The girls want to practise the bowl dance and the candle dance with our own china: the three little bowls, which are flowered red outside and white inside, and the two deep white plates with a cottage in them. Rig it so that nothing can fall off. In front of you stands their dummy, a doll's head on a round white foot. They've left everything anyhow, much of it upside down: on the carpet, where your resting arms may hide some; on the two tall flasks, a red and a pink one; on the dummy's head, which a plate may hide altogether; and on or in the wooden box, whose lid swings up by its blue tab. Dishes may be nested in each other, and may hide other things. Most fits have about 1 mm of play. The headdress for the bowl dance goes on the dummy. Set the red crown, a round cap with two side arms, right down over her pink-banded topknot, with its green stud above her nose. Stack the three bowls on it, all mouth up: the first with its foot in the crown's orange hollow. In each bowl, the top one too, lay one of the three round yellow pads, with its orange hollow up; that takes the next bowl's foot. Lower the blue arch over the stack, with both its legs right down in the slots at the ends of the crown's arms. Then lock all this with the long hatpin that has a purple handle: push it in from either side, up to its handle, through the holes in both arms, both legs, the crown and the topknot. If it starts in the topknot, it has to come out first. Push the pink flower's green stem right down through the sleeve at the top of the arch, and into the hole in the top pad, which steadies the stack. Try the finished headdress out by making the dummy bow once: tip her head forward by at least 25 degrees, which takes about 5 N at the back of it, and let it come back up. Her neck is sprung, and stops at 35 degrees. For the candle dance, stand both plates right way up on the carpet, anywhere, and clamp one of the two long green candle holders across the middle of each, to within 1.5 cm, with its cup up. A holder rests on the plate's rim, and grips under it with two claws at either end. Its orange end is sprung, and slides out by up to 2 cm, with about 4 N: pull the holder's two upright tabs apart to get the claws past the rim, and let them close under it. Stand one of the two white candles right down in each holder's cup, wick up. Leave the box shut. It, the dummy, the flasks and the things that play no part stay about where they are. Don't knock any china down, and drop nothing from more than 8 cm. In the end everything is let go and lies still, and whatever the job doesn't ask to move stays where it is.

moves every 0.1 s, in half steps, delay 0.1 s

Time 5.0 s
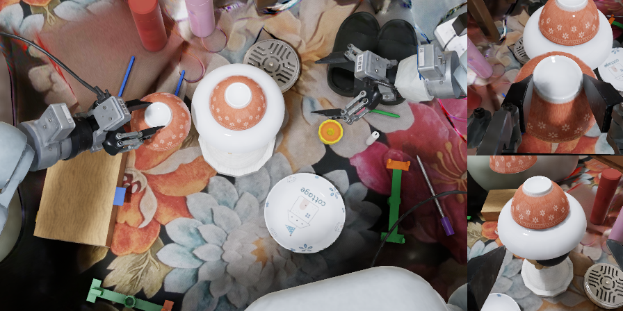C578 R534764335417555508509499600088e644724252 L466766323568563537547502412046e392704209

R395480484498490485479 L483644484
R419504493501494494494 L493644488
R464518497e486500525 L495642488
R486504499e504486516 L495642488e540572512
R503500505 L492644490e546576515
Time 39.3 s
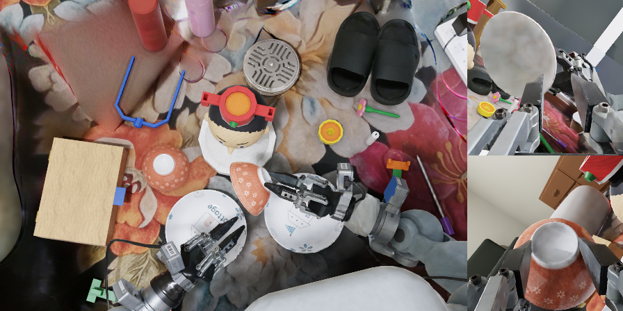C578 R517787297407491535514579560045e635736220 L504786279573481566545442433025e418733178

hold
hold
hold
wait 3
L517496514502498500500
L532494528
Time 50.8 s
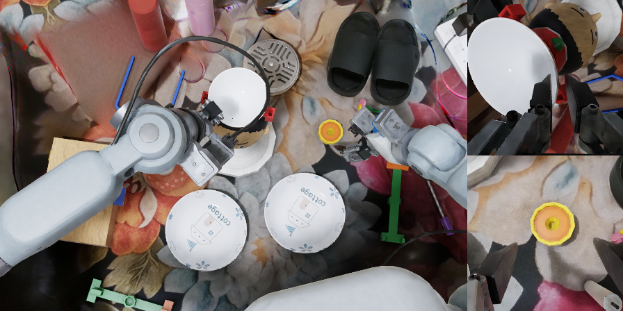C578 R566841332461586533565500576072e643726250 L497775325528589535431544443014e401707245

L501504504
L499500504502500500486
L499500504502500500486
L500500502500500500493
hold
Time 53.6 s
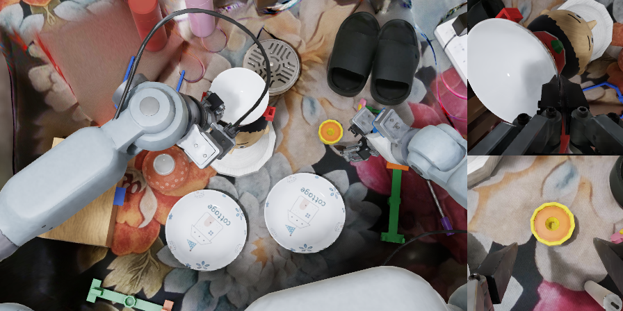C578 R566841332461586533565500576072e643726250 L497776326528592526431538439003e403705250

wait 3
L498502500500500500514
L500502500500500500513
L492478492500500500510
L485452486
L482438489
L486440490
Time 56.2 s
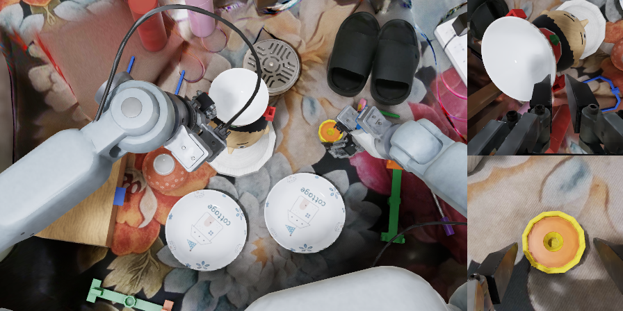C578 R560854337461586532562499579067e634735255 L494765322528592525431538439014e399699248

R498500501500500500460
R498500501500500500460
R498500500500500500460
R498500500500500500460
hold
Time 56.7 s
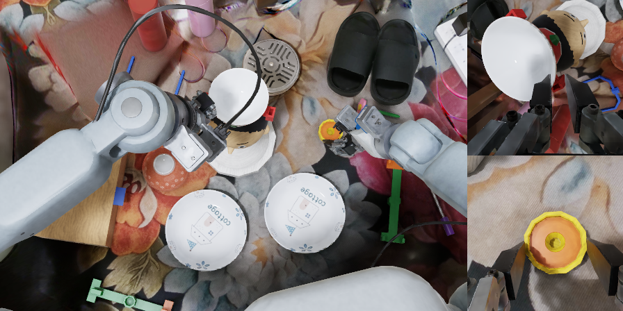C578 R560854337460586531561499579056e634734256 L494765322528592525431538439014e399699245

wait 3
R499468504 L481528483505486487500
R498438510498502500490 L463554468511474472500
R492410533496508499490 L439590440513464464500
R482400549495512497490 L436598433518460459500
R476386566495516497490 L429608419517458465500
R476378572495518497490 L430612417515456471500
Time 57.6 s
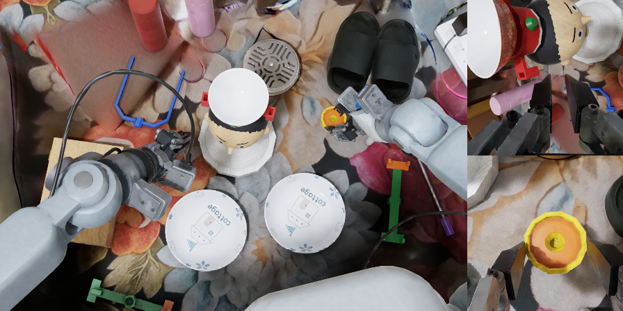C578 R559837342465589529567502574056e637728260 L481780315543575550465565432014e390698215

R478376573495514495490 L431612419515454479500
R487378569492512490490e508340650 L427618420514452487500
R491378564498508491490e498360609 L429616419512452493500
R491376562505504495490 L429618421513454497500e527568465
R491374547517496504490 L431616421513460505508e538582464
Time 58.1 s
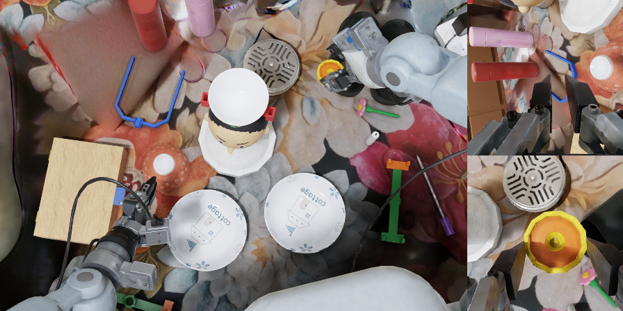C578 R554807358473592528577504564056e640700285 L462804299525557578505580440014e392701198

R489368536529486509490 L424616424511460515508
R492378508539474516490e557438442 L424612430511464523514
R485384494550464523490e562440423 L426610432509468529510
R479400466551462521490 L443590474503480521506
R467408451549464520490 L464568514500490510500
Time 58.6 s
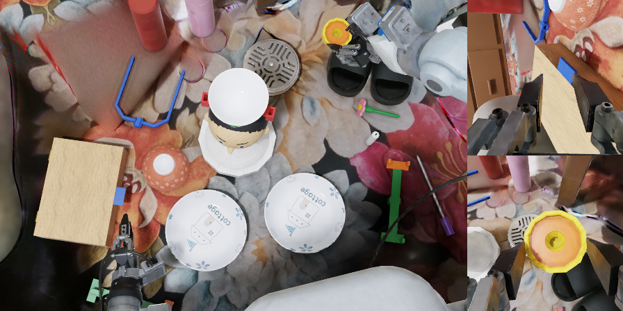C578 R552775365455573550564487576056e650684278 L445830284490548587509588453028e403722192

R432428432525484514490 L476530529503496505500e523528497
R412452423502506507490 L491510512e513512491
R380466419485520502490 L497504495
R377482422470530497490 L503504497
R371488423464534495490e396586623
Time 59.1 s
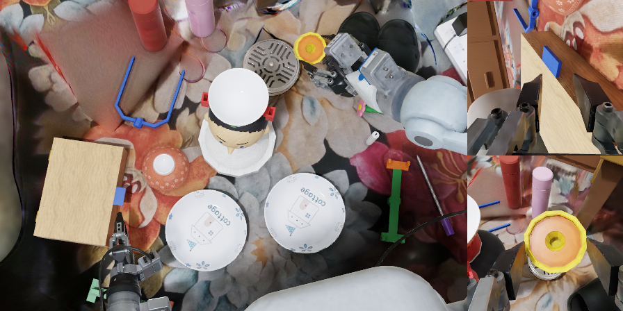C578 R534763350453567558567485572056e649685277 L441836287486547587507588454029e408728191

R373486432465536493490e360588633
R386496437465536493490
R397496448471532493490e345536604
R436514476483522496490
R468538494492510498490
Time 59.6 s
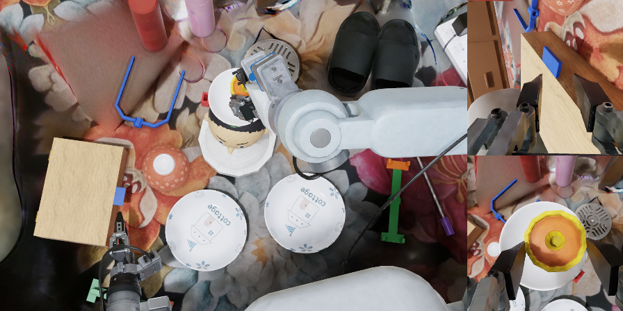C578 R507763333474585546586499551056e618700305 L441836287486547587507588454029e408728191

R496536499496506499490e485498509
R499516496e496488507 Le505502489
R501498502 Le504502491
hold
hold
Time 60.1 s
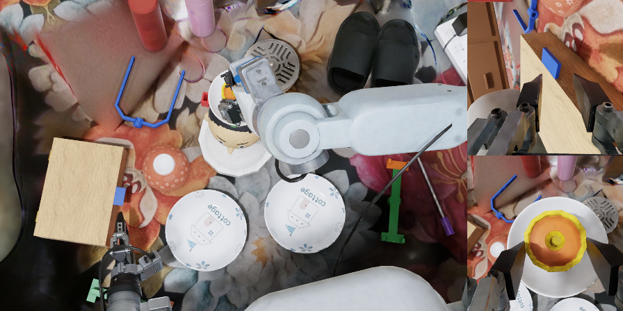C578 R505767333476586545588500548056e613701308 L441836287486547587507588454029e409728190

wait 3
R502524499
R503548497
R508556494
R505546495
R502532499e497496503
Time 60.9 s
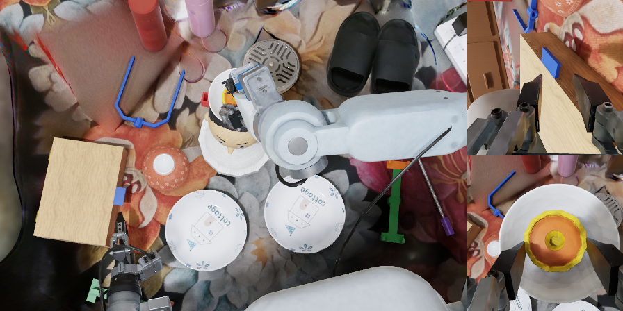C578 R505775332475586545588500548056e613703307 L441836287486547587507588454029e409728190

R502528499e497492505
R501512502
R501504502
hold
hold
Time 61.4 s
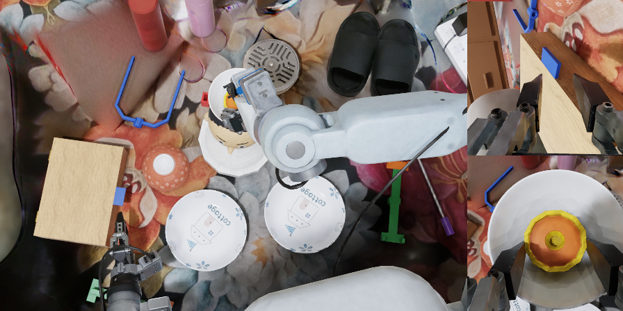C578 R505779332476586544588500548056e613703307 L441836287486547587507588454029e409728190

R500500502500500500514
R500500500500500500508
R507478489500500500506
R512456478
R510444476
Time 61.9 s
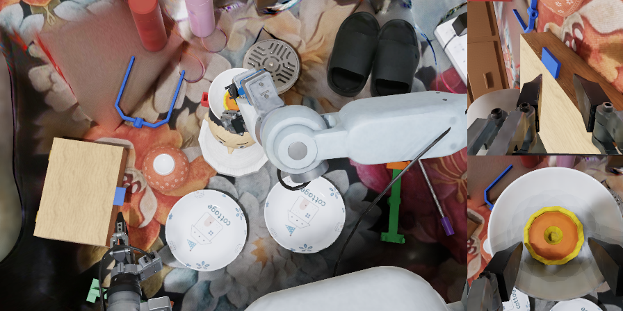C578 R507777330476587544588500548063e614702307 L441836287486547587507588454029e409728190

R510446476e510460509
R506468485e504468509
R501486496
hold
hold
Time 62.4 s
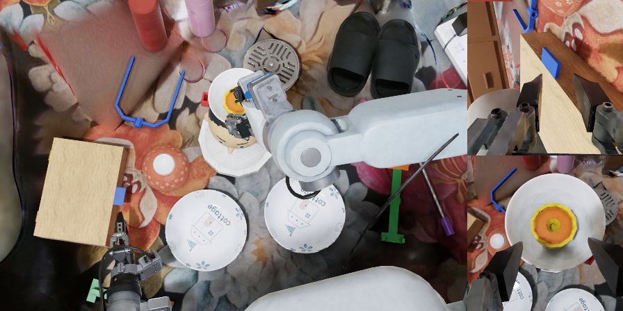C578 R508768327475586544588500548063e616696308 L441836287486547587507588454029e409729190

hold
L498510524
L494520548
L494520558
L490520551
L493512529
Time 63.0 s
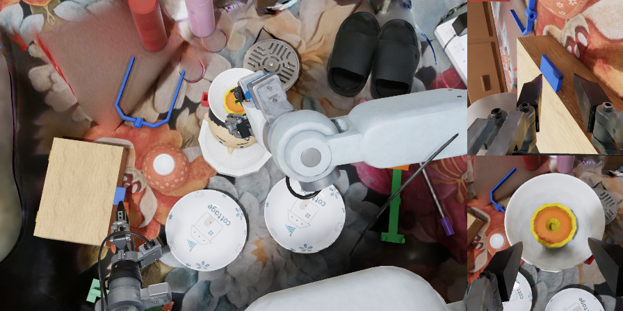C578 R508768327476586544588500548063e616696308 L441840294486547587507588453029e410731193

L495502511
L497484503500494492500
L497468505502488484500
L495458505503486480500e491482471
L497458505503488480500e491482471
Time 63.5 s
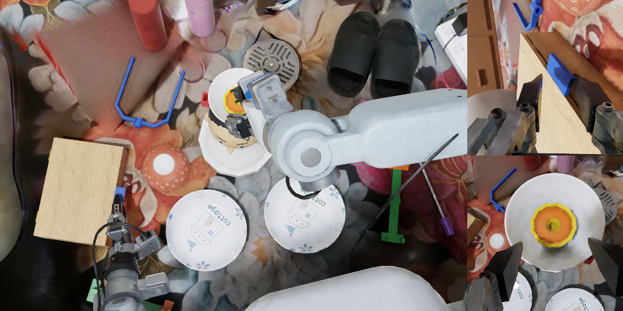C578 R508768327476586544588500548063e616696308 L439838297485548586516587454029e410731193

L492454506505486481500
L490452506505484481500
L484442506506480475500
L480432507508476469500
L467422508508472467500
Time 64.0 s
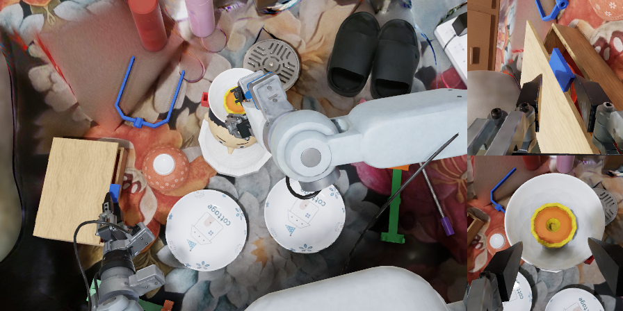C578 R508768327476586544588500548063e616696308 L436827296481550585541582461029e407725187

L459416508509470463500
L448412512511468464500
L439412512513468464500
L429420513513468464500
L422426516512468466500e477440484
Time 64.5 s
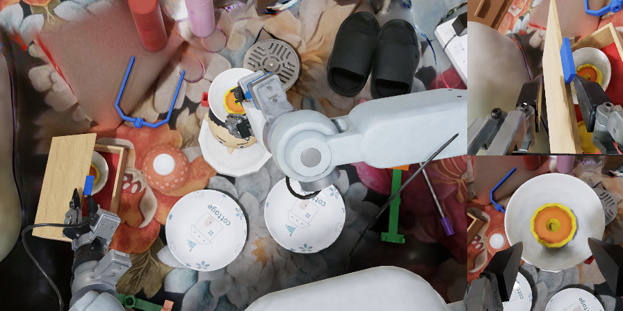C578 R508768327476586544588500548063e616696308 L422809297474552582575564483029e400712182

L414438516514466468500e482448487
L409448517514466466500
L412464515512470470500
L416474516512472474500
L427484513512474476500
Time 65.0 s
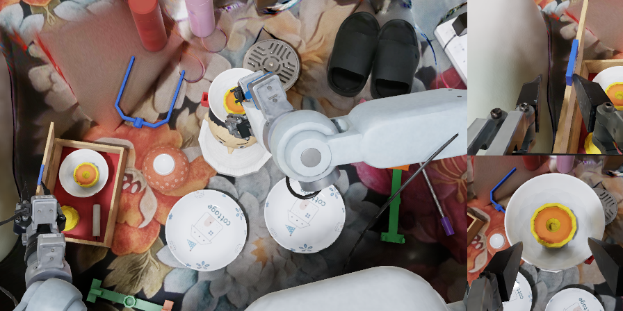C578 R508768327476586544588500548063e616696308 L401798299467553578592537514029e395699181

L435492513509478480500
L446496511508482483500
L453498509507484487500
L459500506507486487500e507510489
L463500507507486487500e507512489
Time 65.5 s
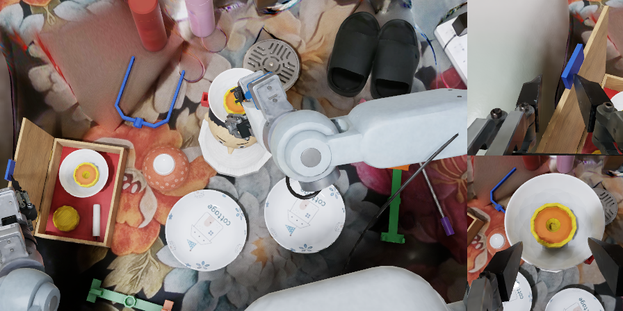C578 R508768327476586544588500548063e616696308 L387798301462554575593519533029e394697181

L476500504504492493500
L491498504
L508482485
L519468465
L528468462
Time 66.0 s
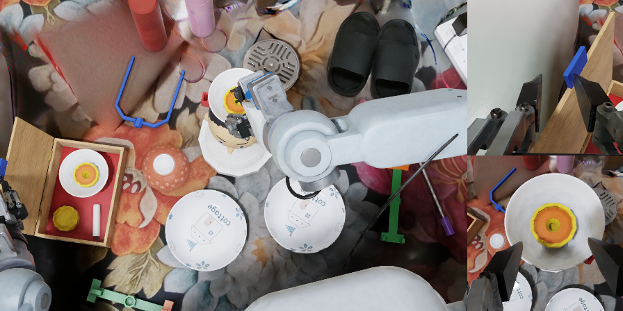C578 R508768327476586544588500548063e616696308 L384796299460554574591515538029e394695180

L529474464
L519484480
L512496495
hold
hold
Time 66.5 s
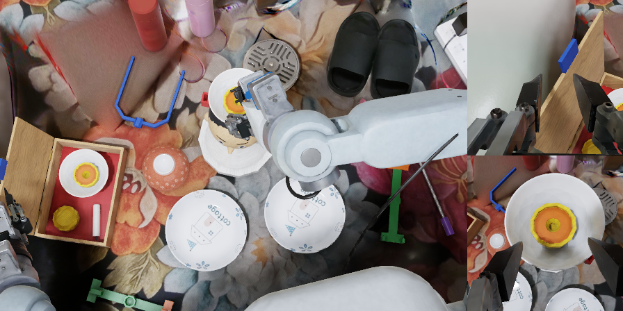C578 R508768327476586544588500548063e617695307 L388792293461554574592515537029e391685183

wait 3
R518472492 L514484483501496496500
R537444484 L529472464502494492500
R578452503 L554522474498484475500
R611480519e620450422 L565580487496472458500
R634502527e630450396 L563598503502464451500
R630504526 L550592514503464455500
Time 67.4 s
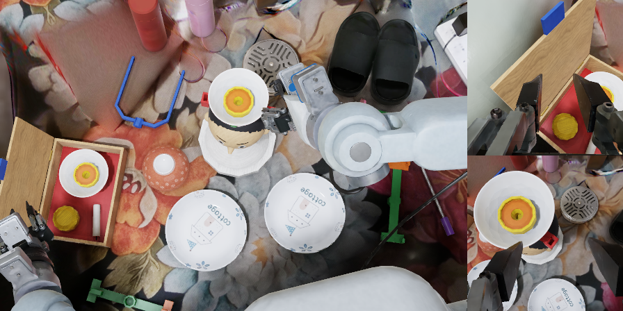C578 R526761328475586544588500548063e633688297 L398800287462564567585495552029e394692179

R606506520 L549596512501464455500
R585506515 L551600510501464453500
R544506505 L549600512500466457500e572606491
R516504500 L544600513499468461500e573598497
L515576522500480475500
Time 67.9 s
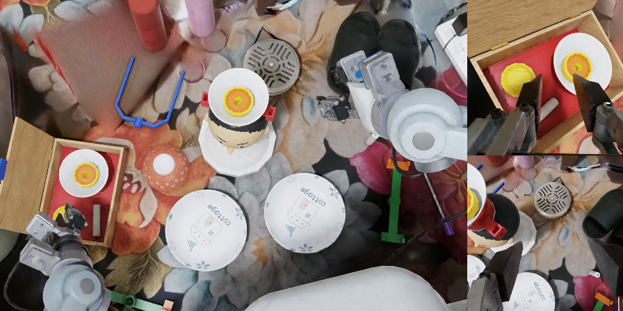C578 R546762332476586545588500548063e651680277 L413826288472577557556465575029e410720173

L491554529500492492500
L487528519
L499512506
hold
L501500504
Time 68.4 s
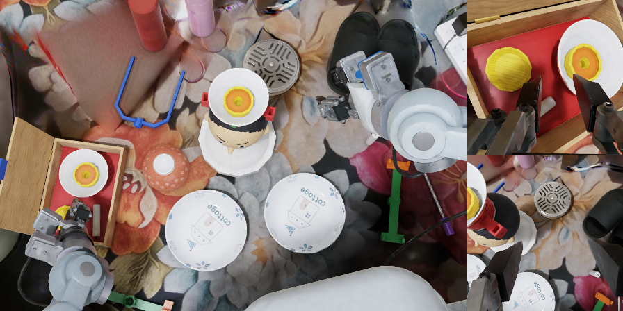C578 R546762332476586545588500548063e651680277 L413836292474580555548462579029e416730175

hold
hold
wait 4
L492520515
L484542531
L479550534
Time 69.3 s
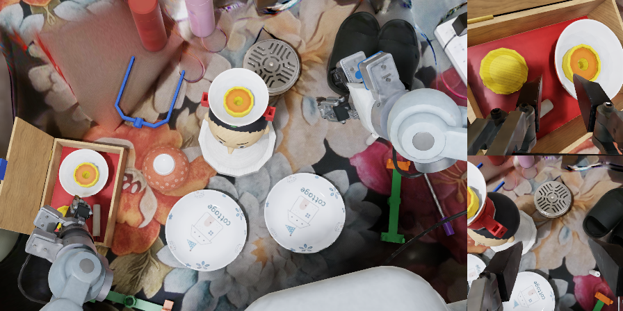C578 R546762332476586545588500548063e651680277 L413838295475579555548461578029e417732177

L480546530
L485534521
L488524514
L492514506
L498506501
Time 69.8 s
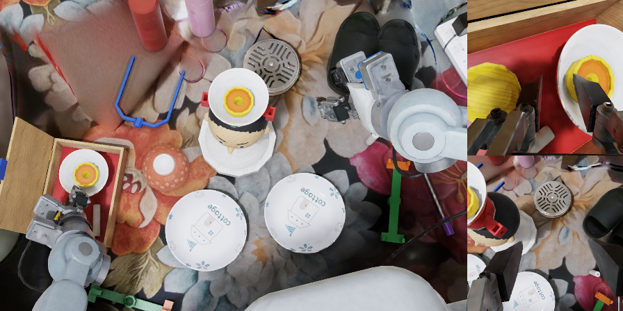C578 R546762332476586545588500548063e651680277 L409847301474579555548461579029e420738184

L500500500500500500471
L500500500502500500471
L500500500502500500481
hold
hold
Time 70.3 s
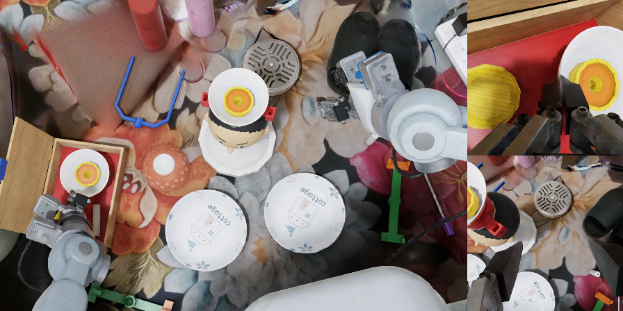C578 R546762332476586545588500548063e651680277 L409847301474579555548461578002e421738184

hold
hold
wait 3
L502468500
L504438501498502500498
L519410515502508499498
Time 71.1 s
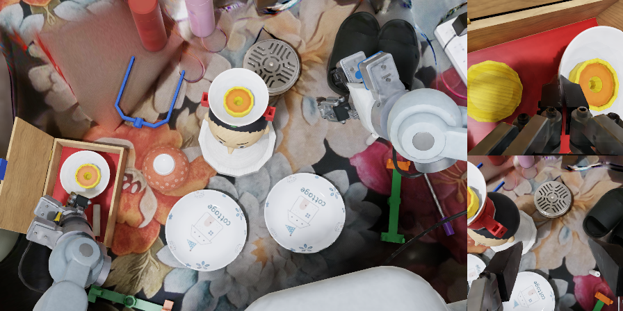C578 R546762332476586545588500548063e651680277 L410844300474580554548462579002e420737183

L534402523502510499498
L554394524502514499498
L561382529502516500498e480474489
L565376530502518500498e483478494
L564372532504518499498
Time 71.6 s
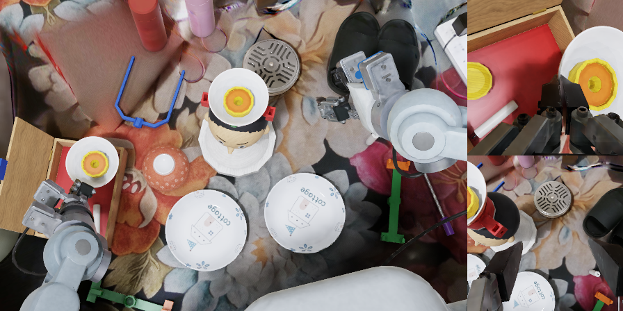C578 R546762332476586544588500548063e651680277 L420819304480580556556462574002e413729180

L561374529504516499498
L563374530502516500498
L564370532504518501498
L562368534504518499498
L564374532504518501498e496514540
